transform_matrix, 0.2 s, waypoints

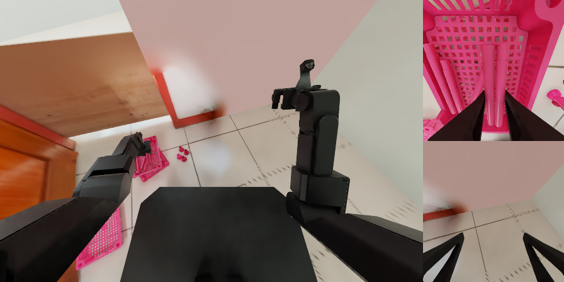R 607 -273 456, 83 -9 -55, -2 -99 14, 99. L 529 429 75, 1 1 -100, 38 -93 -1, 30. Base. Camera 220 25 770, 50 0 -87, 0 -100 0
right matrix: 0.556 -0.017 0.831 0.607 0.104 -0.991 -0.090 -0.273 0.825 0.136 -0.549 0.456; gripper: 0.099
left matrix: 0.927 0.375 0.007 0.529 0.375 -0.927 0.010 0.429 0.011 -0.006 -1.000 0.075; gripper: 0.030
base: 0.000 0.000 0.000

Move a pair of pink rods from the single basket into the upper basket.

right matrix: 0.556 -0.019 0.831 0.607 0.104 -0.990 -0.092 -0.273 0.825 0.137 -0.548 0.456
left matrix: 0.929 0.369 0.004 0.530 0.369 -0.929 0.005 0.424 0.006 -0.004 -1.000 0.066; gripper: 0.024
